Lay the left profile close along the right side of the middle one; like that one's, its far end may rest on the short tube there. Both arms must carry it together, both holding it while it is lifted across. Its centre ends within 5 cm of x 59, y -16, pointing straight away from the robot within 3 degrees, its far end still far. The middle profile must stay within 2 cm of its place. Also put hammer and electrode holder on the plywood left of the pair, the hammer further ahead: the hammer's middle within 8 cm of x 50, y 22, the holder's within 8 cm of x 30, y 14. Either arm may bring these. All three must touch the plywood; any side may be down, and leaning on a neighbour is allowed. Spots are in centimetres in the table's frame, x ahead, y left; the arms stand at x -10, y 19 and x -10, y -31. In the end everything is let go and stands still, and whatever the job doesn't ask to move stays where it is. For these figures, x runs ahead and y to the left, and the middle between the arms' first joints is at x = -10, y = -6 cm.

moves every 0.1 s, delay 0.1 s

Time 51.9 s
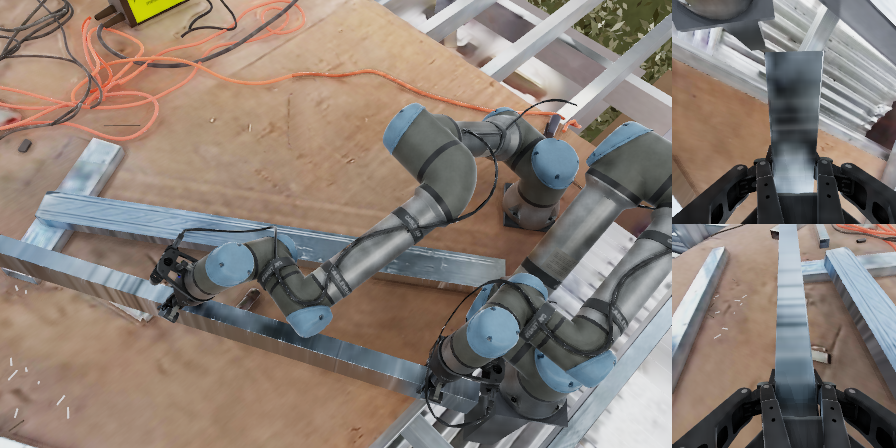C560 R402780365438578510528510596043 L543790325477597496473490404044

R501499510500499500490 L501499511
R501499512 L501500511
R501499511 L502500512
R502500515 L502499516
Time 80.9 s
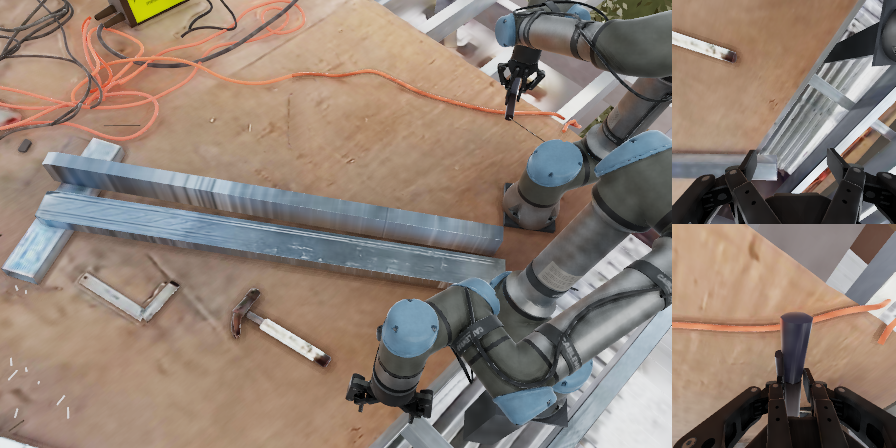C560 R617796535494595469598499478027 L520761301497598481598499479088

R392486506502488499490
R384486493501487500490
R379486479501486500490
R378486463501486501490
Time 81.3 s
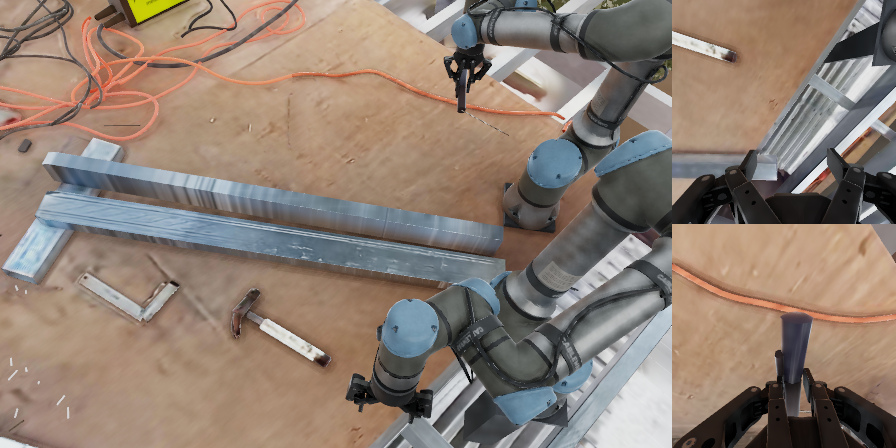C560 R576791534499596470600499494027 L520761301497598481598499479088

R380486447501486501490
R384486432501487501490
R391486419500486501490
R400486406500487500490
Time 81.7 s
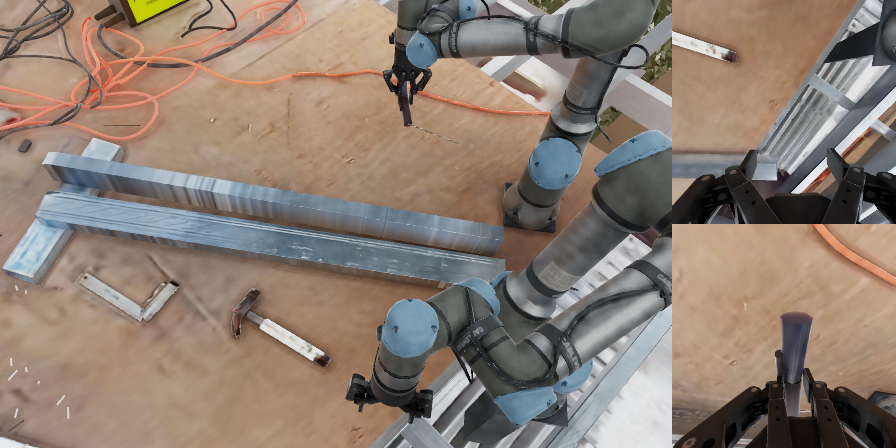C560 R534785511503596472599500511027 L520761301497598481598499479088

R412487396499487500490
R424488389499487500490
R438489386498487500490
R451490386498488500490
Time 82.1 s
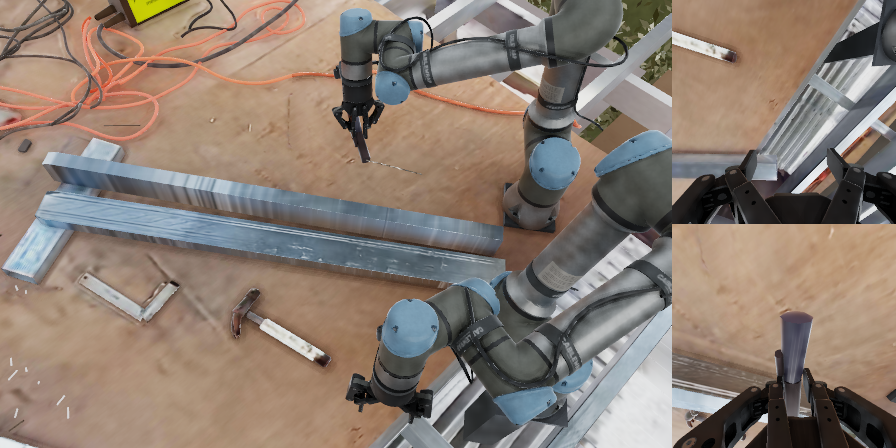C560 R506780472508596471596501528027 L520761301497598481598499479088

R463491390499490500490
R474492397499491500490
R483492407499492500490
R491494419498493499490
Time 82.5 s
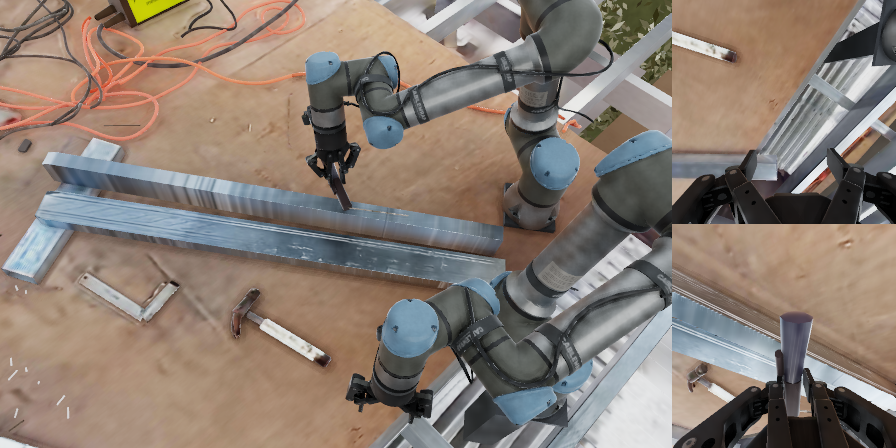C560 R495777434511595471592501539027 L520761301497598481598499479088

R496495434499494500490
R499497451499496499490
R500498471
R499500487
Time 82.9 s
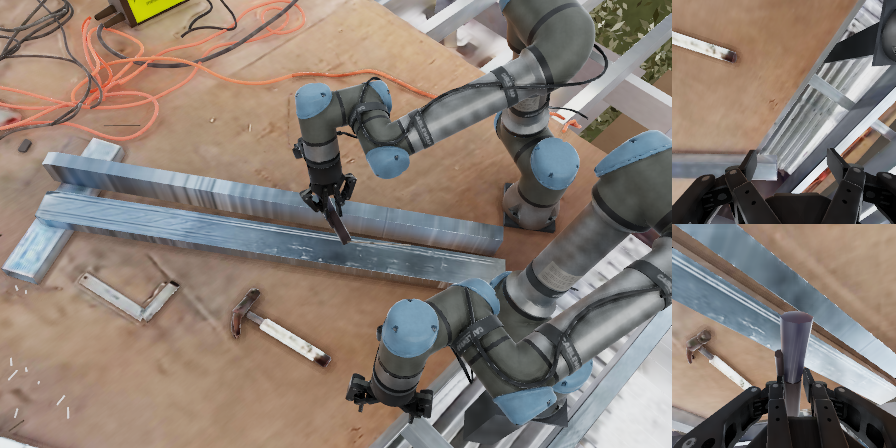C560 R495775414514595470590501544027 L520761301497598481598499479088

R500501497
hold
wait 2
R499511484500498500490
R501535443499494500490
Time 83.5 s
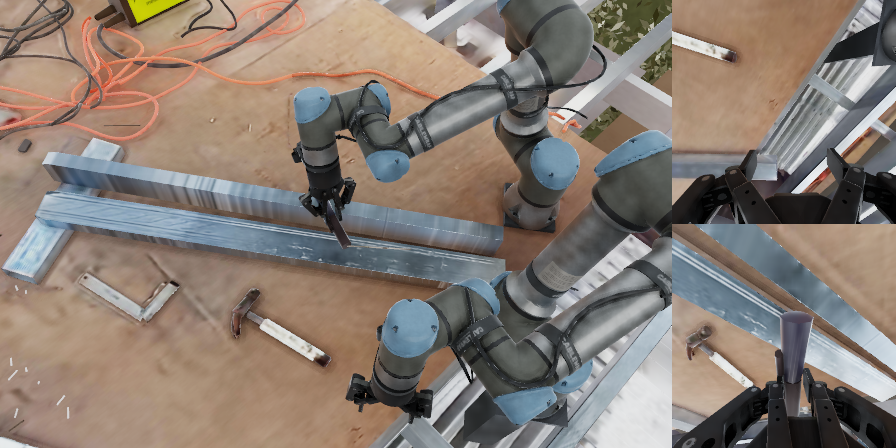C560 R494775413514595470590501544027 L520761301497598481598499479088

R510564393499490499490
R511551415499493499490
R523557408499492498490
R532557412499492498490
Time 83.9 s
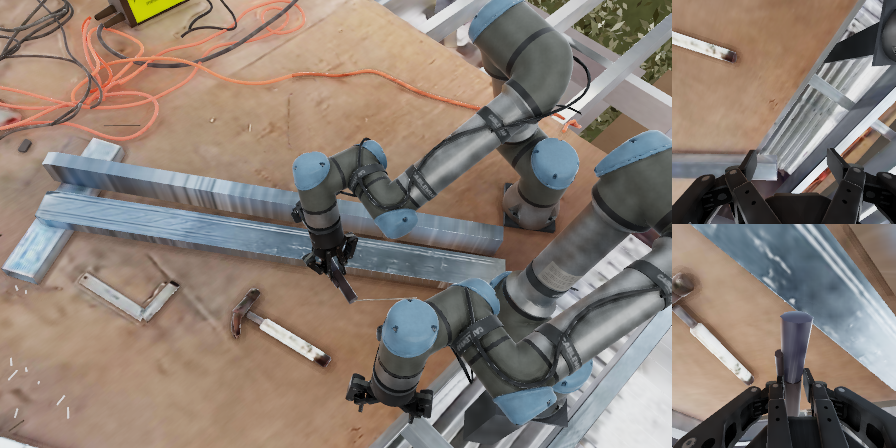C560 R497793384517594470585501552027 L520761301497598481598499479088

R539560406499491498490
R522530457500496499490
R506508490
hold
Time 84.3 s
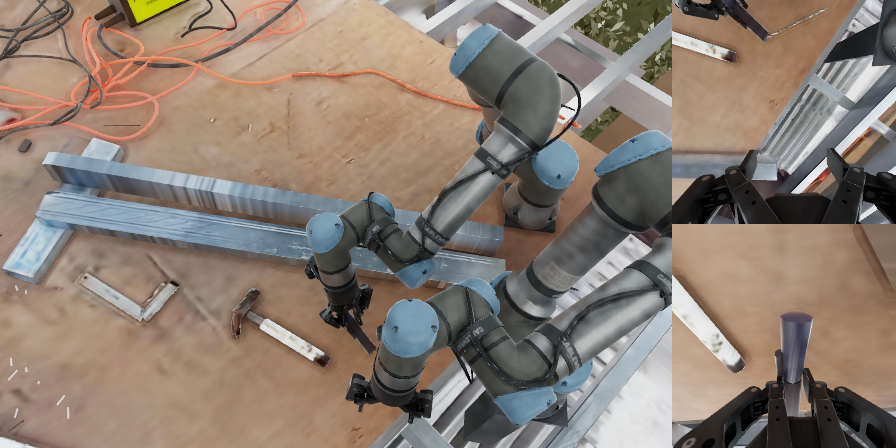C560 R507808360521594471581500559027 L520761301497598481598499479088

hold
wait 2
R500507501
R500512500
R500517500
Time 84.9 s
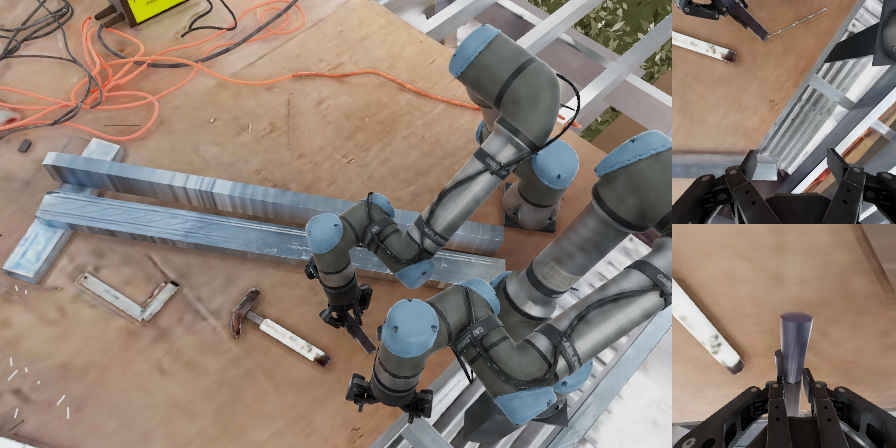C560 R507809360521594471581500559027 L520761301497598481598499479088

R501517500
R501518501
R501513500
R501510500
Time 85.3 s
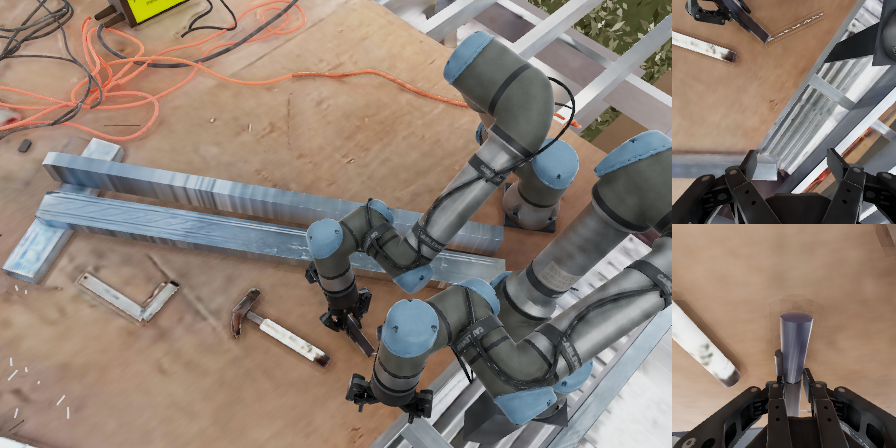C560 R507815360521594471581500559027 L520761301497598481598499479088

R501507500
R501507501
R501507500
R501505500
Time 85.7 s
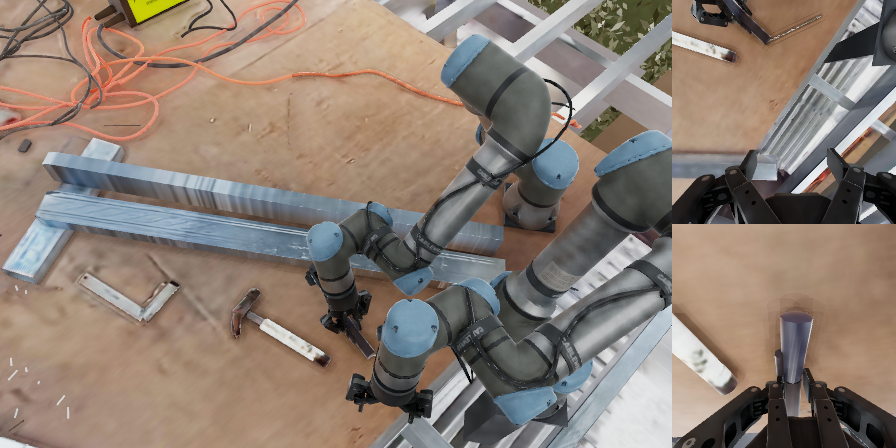C560 R507817360521593471581500559027 L520761301497598481598499479088

R501503500
R501501500500500500526
R501501500500500500526
R500500500500500500527
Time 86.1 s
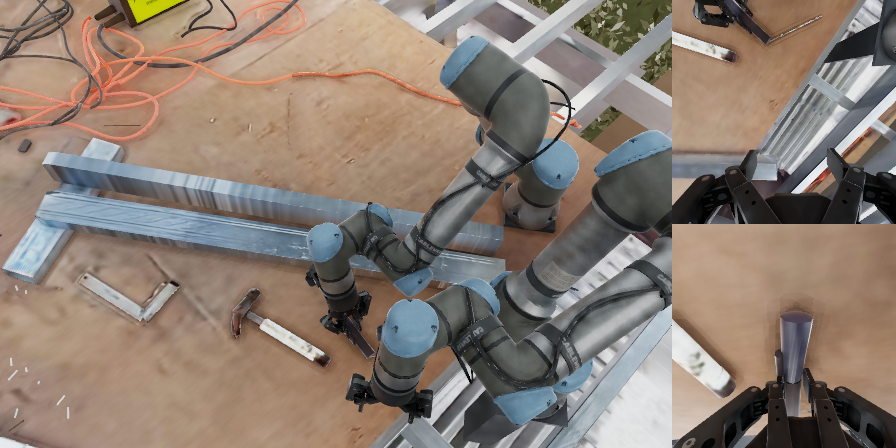C560 R507818360521593471581500559035 L520761301497598481598499479088

R501500500500500500518
R500500500500500500505
hold
hold
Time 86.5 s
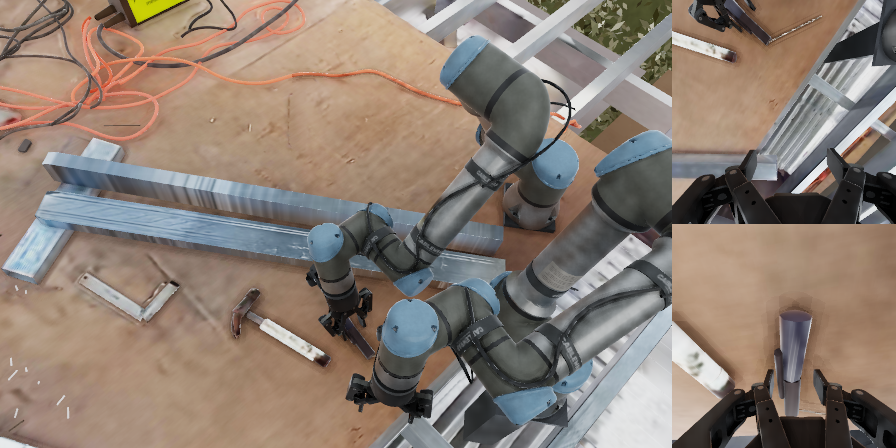C560 R507818360521593471581500559054 L520761301496598481598499479088

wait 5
R500494501500500500534
R500488501500500500534
R500483500500500500533
R500482499500500500520
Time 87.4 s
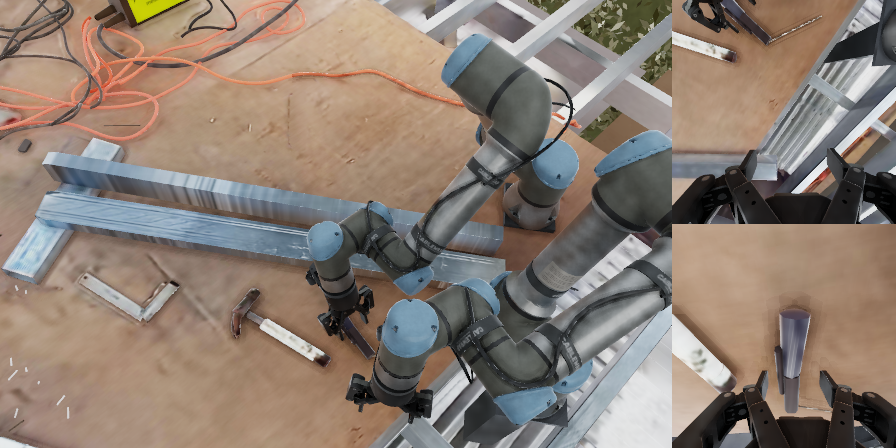C560 R507815360521593471581500559081 L520761301496598481598499479088

R500485500500500500507
R500485500
R500485500
R500482499
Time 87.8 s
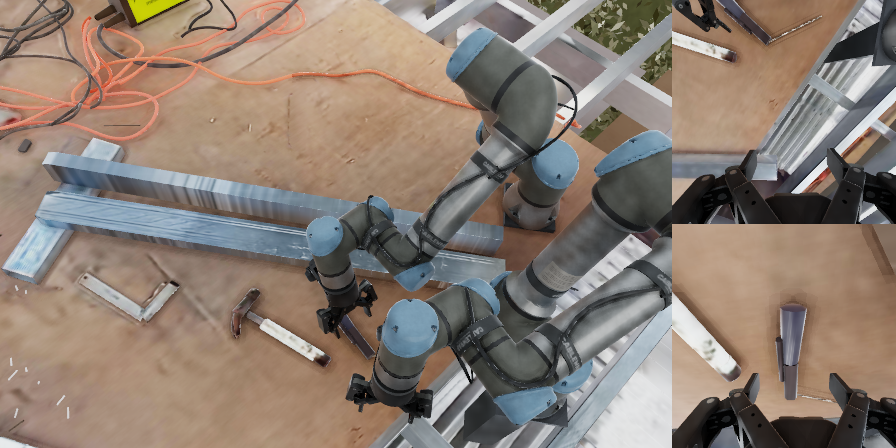C560 R507810360521593472581500559087 L520761301496598481598499479088

R500482499
R500485499
R500485500
R500485500
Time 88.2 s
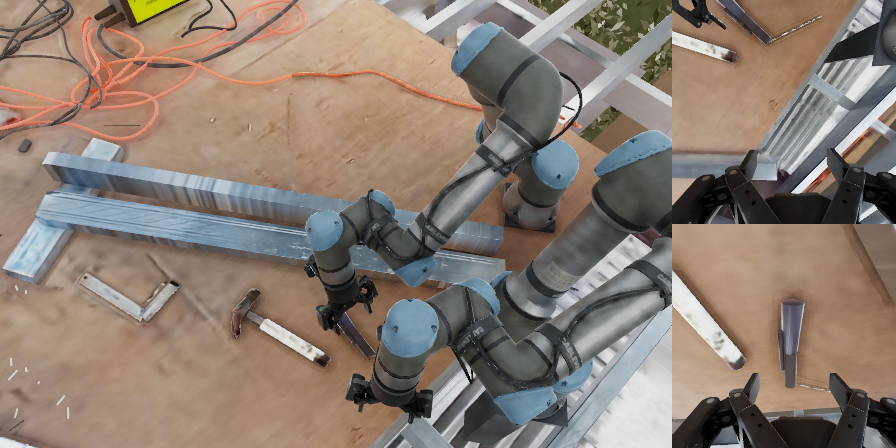C560 R507805360521593472581500559087 L520761301496598481598499479088

R500482500
R500482499
R500485499
R500491499
